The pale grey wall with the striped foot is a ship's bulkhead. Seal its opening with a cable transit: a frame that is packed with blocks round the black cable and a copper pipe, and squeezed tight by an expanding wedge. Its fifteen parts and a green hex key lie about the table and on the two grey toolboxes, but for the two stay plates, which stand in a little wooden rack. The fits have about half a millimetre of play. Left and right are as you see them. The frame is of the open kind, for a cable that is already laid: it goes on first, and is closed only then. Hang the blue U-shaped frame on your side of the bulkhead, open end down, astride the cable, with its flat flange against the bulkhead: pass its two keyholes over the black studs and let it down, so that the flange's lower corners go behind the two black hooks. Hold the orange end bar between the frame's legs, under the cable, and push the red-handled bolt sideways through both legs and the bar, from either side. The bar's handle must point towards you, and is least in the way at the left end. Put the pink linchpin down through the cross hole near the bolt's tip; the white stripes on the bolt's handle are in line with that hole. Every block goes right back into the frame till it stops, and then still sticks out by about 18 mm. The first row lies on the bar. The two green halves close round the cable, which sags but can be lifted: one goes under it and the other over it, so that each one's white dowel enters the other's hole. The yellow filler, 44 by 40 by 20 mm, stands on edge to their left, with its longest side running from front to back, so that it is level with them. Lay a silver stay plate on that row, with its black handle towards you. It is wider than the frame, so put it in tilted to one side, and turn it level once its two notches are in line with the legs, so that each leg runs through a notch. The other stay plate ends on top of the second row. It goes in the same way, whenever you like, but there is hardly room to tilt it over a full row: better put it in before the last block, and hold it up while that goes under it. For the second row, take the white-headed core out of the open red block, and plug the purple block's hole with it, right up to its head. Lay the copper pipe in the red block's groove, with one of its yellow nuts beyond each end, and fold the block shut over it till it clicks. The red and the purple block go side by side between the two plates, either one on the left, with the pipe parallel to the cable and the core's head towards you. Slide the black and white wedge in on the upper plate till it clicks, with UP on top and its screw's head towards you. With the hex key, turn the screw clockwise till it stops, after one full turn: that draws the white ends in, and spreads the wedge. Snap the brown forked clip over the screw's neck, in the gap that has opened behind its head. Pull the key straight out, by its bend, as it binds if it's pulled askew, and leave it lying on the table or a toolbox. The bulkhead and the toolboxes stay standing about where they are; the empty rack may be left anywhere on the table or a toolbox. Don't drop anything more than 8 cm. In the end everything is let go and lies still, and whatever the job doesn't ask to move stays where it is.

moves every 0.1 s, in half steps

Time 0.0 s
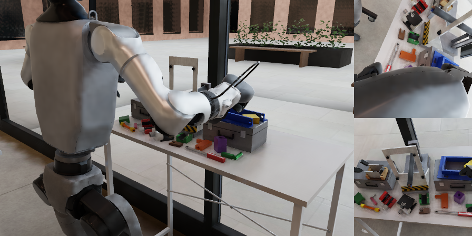C517 R529559455461569561539453579096e500541384 L460556518565573479571453553096e394541480

R511508525486508499460
R523516551470518499460
R534530582452530500460
R539542593439538500460
R542550594431544500460
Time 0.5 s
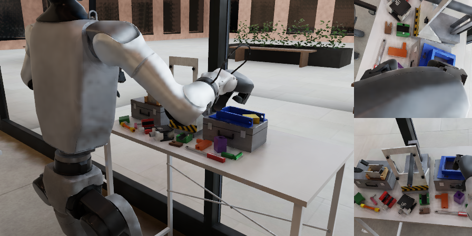C517 R535561472470583547551472581044e506541401 L460556518565573479571453553096e394541480

R544556584426550498469
R534550563435544496482
R531542545444540493491
R525528513465524493500
R517516498481512493500
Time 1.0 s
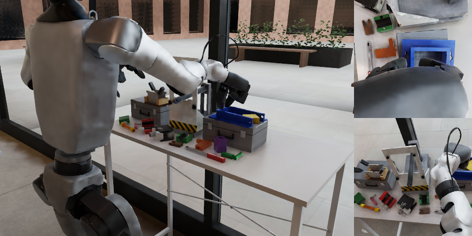C517 R539568486478595521570500571021e505533430 L460556518565573479571453553096e394541480

R513502491492504494500
R504494502496500493500
R502490506499498493500
R501490507499496493500
R499490508
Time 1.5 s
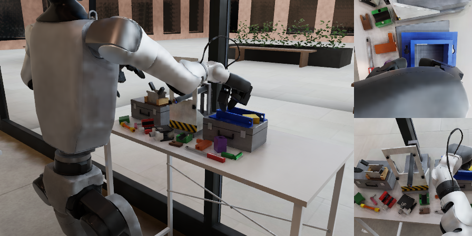C517 R541569484481596518572501569021e505533430 L460556518565573479571453553096e394541480

R500492506
R500496503
hold
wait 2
R500506500
R499512498
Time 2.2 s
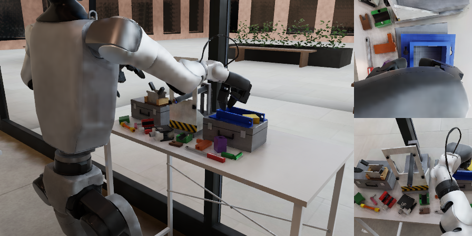C517 R541568485482597518571500570021e505533430 L460556518565573479571453553096e394541480

R499518498
R499522496
R499518498
R499518498
R499520498
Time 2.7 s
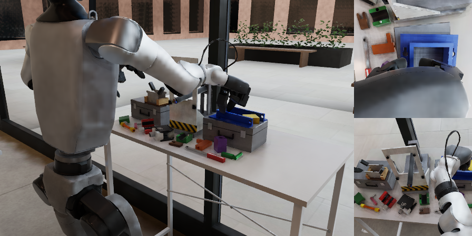C517 R541571485483597518571499571021e504534431 L460556518565573479571453553096e394541480

R499520498
R499522498
R497518497
R497514497
R500508497
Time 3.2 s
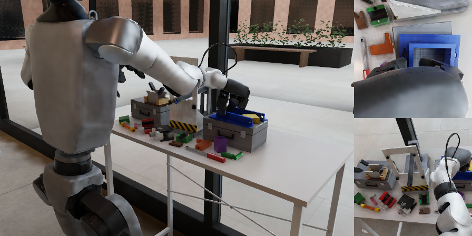C517 R540573485483597518571499571020e503535431 L460556518565573479571453553096e394541480

R499508496
R497506497
R499504498
hold
hold
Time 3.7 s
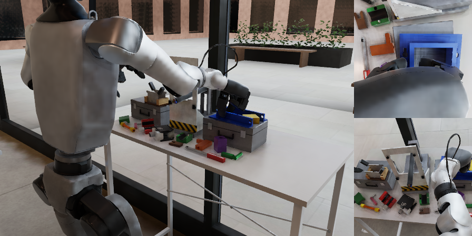C517 R540574485482597518571500570020e503535431 L460556518565573479571453553096e394541480

R500502500501502502481
R500502500500502500481
R500500500500502500488
hold
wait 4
R502498485500490500497
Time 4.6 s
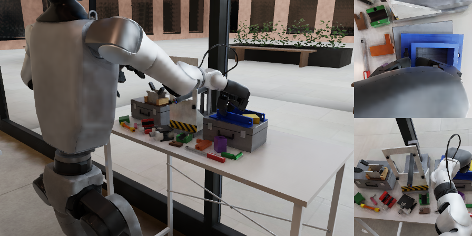C517 R541574485482597519572500570007e503535430 L460556518565573479571453553096e394541480

R505498469500480500497
R505498464500468500497
R502498466500464500496
R501498470501462502496
R501498470501462502496
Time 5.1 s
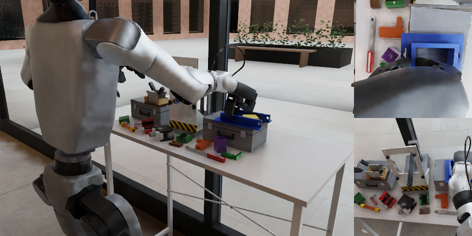C517 R543574477480597514558500582007e508536420 L460556518565573479571453553096e394541480

R502498472503462503496
R502498472503464503496
R501498483503476503496
R502498485504480505496
R504498483504480505496
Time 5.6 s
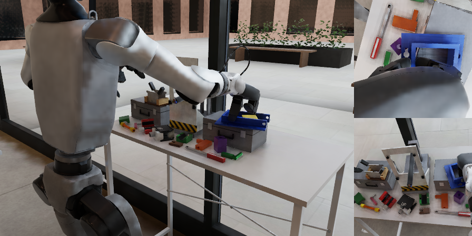C517 R544574471477597508536500593007e511534413 L460556518565573479571453553096e394541480

R507498481503480503496
R505498485503488503496
R507498486503488503496
R508498485503486503496
R508500482501484502496
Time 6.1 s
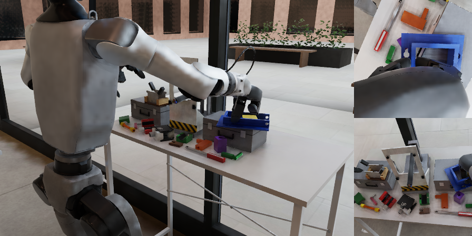C517 R545574469476597506525500597007e512532412 L460556518565573479571453553096e394541480

R508500482501486502496
R505498488501492502496
R505498490
R505498493
R505498493
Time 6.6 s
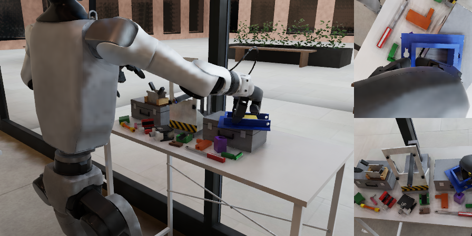C517 R545574467475597504518500598007e513531413 L460556518565573479571453553096e394541480

R503498495
R505498496
R503498497
hold
hold
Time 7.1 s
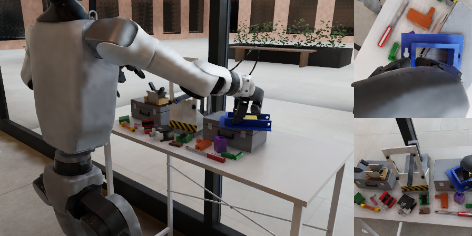C517 R546574467475597504518500598007e513531412 L460556518565573479571453553096e394541480

hold
hold
hold
R500482500
R500466500
R500452503
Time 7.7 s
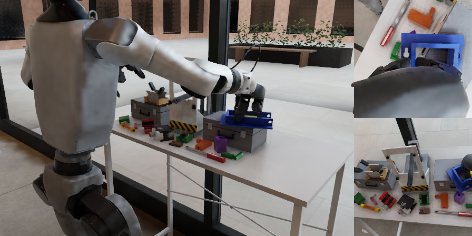C517 R546571466475597504519501598007e513530411 L460556518565573479571453553096e394541480

R497448508
R498464507
R498478507
R498488507
R501490507
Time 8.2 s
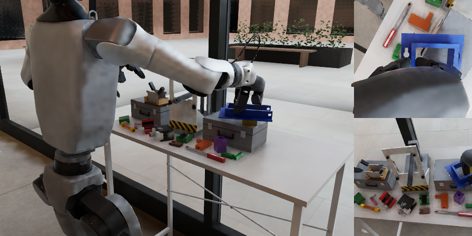C517 R546566466474597504519501598007e514529409 L460556518565573479571453553096e394541480

R501492504
R501494504
R501494504
R501496504
hold
hold
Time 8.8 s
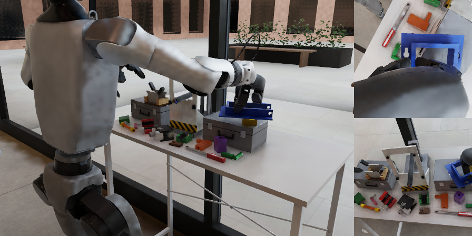C517 R546565467475597505519500598007e514529409 L460556518565573479571453553096e394541480

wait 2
R499490514515506505496
R497482530530510513496
R495470549551518522496
R494462561562524526496
R496460562566528527496
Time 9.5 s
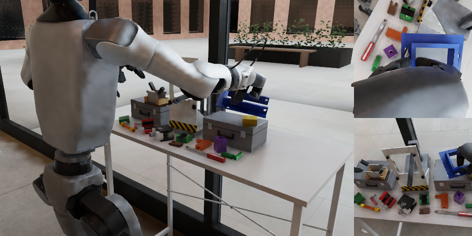C517 R545561474467589531528478593007e513531411 L460556518565573479571453553096e394541480

R496458562567530529496
R490458559567530529496
R489462555567532529496
R485466547565536529496
R483466544562536528496
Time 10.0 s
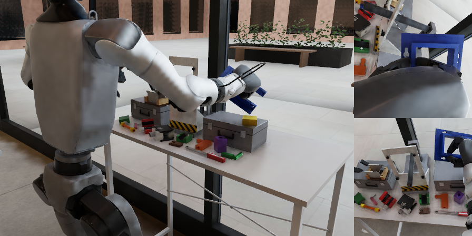C517 R543554487464553577557447563007e507540415 L460556518565573479571453553096e394541480

R479474531558540529496
R477480523556542531496
R471486512553544533496
R470486508550544533496
R466488503547544536496
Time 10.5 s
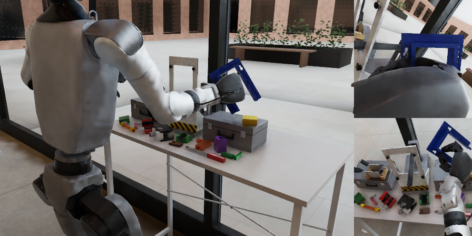C517 R538552492488509599585450515007e495550419 L460556518565573479571453553096e394541480

R463490500546544537496
R462490499541544538496
R459490499541546538496
R470490499525528523496e462502523 Le500500500
R480490501511510506496e490500504 Le500500500
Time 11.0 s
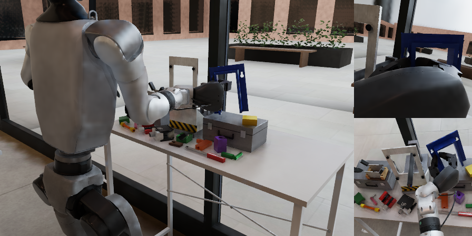C517 R533551491528481594593481469007e481553426 L460556518565573479571453553096e394541480

R477490504514514509496
R470490511514508509496e485498510 Le500500500
R472490514511502506496e492498507 Le500500500
R482490510502496496496e509500495 Le500500500
R478490514502492496496e512500495 Le500500500
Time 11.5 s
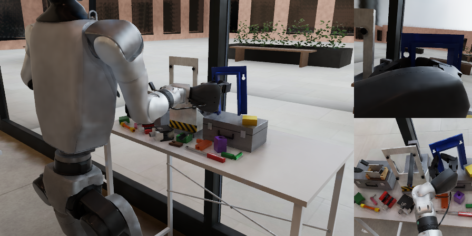C517 R532551489537479590591488460007e481552427 L460556518565573479571453553096e394541480

R468490512514508509496
R468490512514508509496e485496513 Le500500500
R477502510511508509496
R490504504e501498502 Le500500500
R490514504504502502496
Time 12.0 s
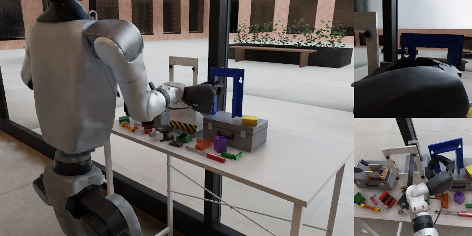C517 R530552490545476586588496453007e480552429 L460556518565573479571453553096e394541480

R485506508
R490502506
R490496506
R488494508
R488494508
R488494508
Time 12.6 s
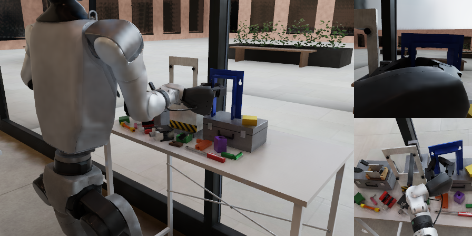C517 R530553490546476585588497452007e480551429 L460556518565573479571453553096e394541480

R490496506
R494496502
R497498503
hold
hold
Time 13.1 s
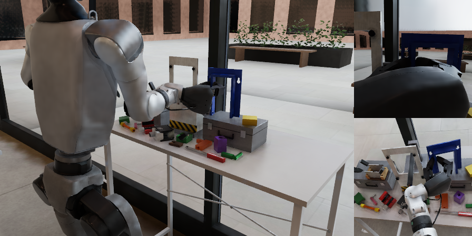C517 R529552490545474586588497453007e480551429 L460556518565573479571453553096e394541480

hold
hold
hold
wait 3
R499504498
R500510497
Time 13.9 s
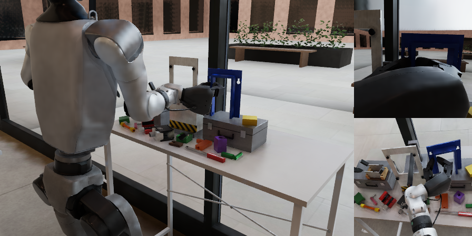C517 R529553490545475586588497453007e480551429 L460556518565573479571453553096e394541480

R499514496500502500496
R499514496
R500508497
R502504496
R502502496
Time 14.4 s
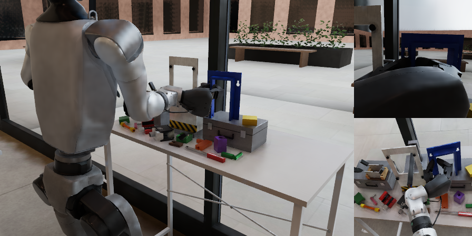C517 R528554490545475585588497453007e480551429 L460556518565573479571453553096e394541480

hold
hold
hold
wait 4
R500502500498500501519
R500500500500500500519
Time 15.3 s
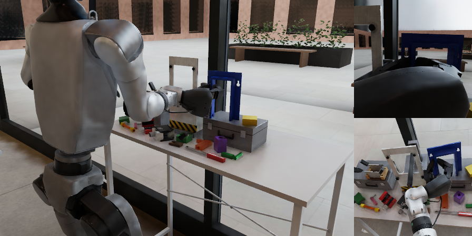C517 R528554490546475585588497452009e480552429 L460556518565573479571453553096e394541480

R500502500500500500514
R500502500498500501510
R500502500498500501508
R500502500498500501507
R500502500500500500506
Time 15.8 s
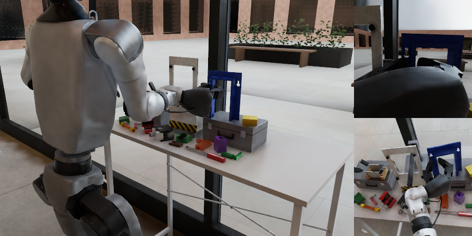C517 R528554490546475585588497452016e480552429 L460556518565573479571453553096e394541480

R500502500500500500506
R500502500500500500505e506498500 Le500500500
R492502485500500500505
R489502488501500502505e497510484 Le500500500
R486496478501500502505
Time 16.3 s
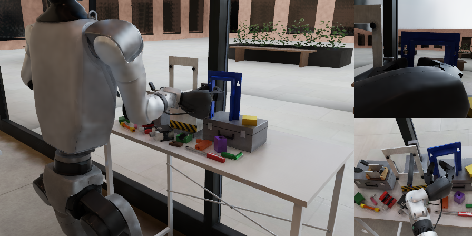C517 R527555488546475585588497452016e480553426 L460556518565573479571453553096e394541480

R489490478492498485505
R491488471483494472505
R500480482469492450505
R505478488462490438505
R511478491455490430505
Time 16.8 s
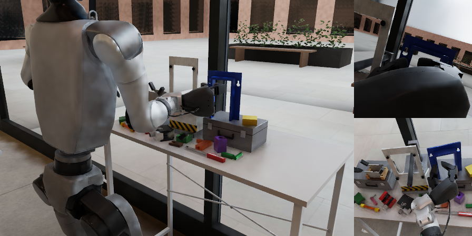C517 R527553483537479590585469457017e482555420 L460556518565573479571453553096e394541480

R513482491452490430505e530498471
R516484491451492429500e530496471
R521484487451494429500
R527482485453494427500
R522480489454494429500
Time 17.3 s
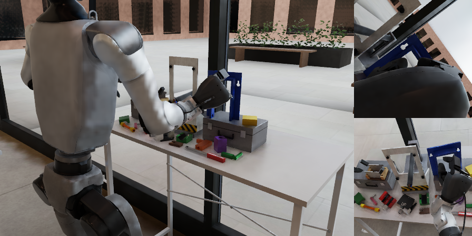C517 R532548480522499598552415487017e492553412 L460556518565573479571453553096e394541480

R523480493454494429500
R526482493452496430500
R526486496457496439500
R527488498462498448500
R520492499479500470500
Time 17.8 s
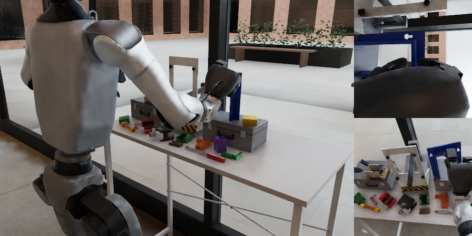C517 R535545480520520596508402519017e501547408 L460556518565573479571453553096e394541480

R514494495491502487500
R512496495
R513494494
R513494494
R513494494
R513494494
